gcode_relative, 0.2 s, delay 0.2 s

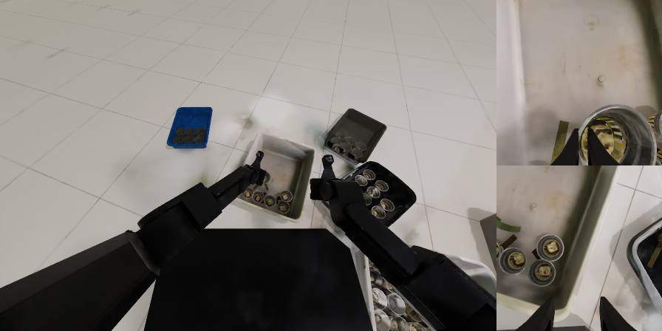R 435 -222 296, 44 -5 -90, -4 -100 3, 33. L 564 -29 149, 44 -39 -81, -49 -86 16, 6. Base. Camera 219 26 831, 50 0 -87, 0 -100 0

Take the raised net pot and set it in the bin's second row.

T1 G91 G1 X-1.5 Y-12.9 Z-2.4 A0.7 B0.9 C-5.4 S34.3
T2 G91 G1 X0.7 Y3.7 Z-4.6 A0.5 B0.5 C0.3 S0.0
